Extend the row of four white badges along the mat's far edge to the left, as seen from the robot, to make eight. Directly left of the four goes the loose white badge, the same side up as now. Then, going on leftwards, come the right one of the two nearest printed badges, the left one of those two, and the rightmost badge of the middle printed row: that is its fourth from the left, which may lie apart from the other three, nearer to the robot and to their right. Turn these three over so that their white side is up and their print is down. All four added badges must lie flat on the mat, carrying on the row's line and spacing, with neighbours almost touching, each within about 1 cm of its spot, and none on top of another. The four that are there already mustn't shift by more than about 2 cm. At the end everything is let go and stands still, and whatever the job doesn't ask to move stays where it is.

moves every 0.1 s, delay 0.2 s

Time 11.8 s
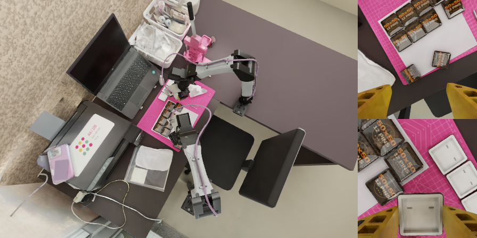C575 R497773358469593483448498585048 L502749297483595527585500553067

R497493493499480499490 L515529521500506499500
R497495491499479499490 L515533521499507498500
R497495490499480499490 L515532519499508497500
R497495490498481499504 L515531518499508497500
R500494492498486499500 L512522512499507498500
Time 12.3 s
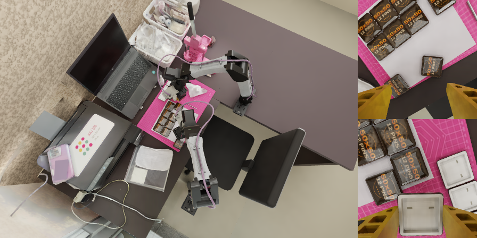C575 R493774356475594478430498571048 L507761305486595527588500547067

R500493491498487499490 L509519508500506498500
R501493491498488499490 L507518505500505499500
R499493490497489500490 L507520503499505499500
R500494490497490499490 L507520502498505499500
R501493491497491499490 L507516503498504498500
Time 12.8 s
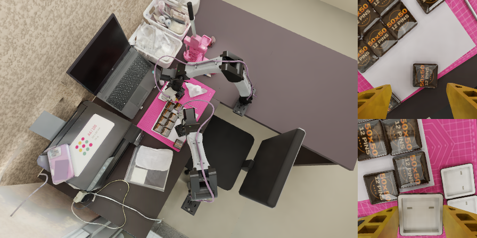C575 R492775355480595475421499561048 L509769308488595528591499542067

R501492492497492499490 L506514502499504498500
R501492492497493500490 L506513502499504499500
R501492492497493500504 L506514500498504499500
R501493491497494499500 L506514500498503499500
R501492492497495499490 L506512499498503499500
